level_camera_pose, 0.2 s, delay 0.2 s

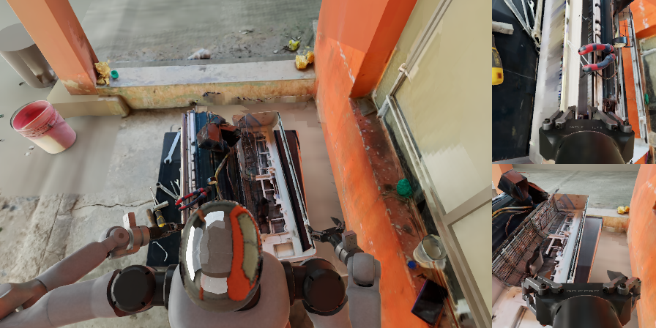R 294 1115 450, -24 58 78, 95 0 30, 102. L -255 1169 444, 64 64 42, 68 -73 8, 24. Camera 1331, 0 84 54, 100 0 0
R573779362476558578595500530102 L436792361564564542568427508024

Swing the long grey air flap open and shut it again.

L435794361564564542568427508023
